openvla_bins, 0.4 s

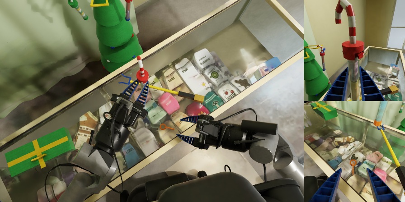R 115 104 827, -82 -9 57, 27 -93 24, 54. L -29 -57 698, 47 -85 24, 88 45 -13, 22. Camera 910, 0 -25 -97

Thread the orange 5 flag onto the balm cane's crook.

104 139 184 128 128 128 136 128 128 128 128 128 128 0
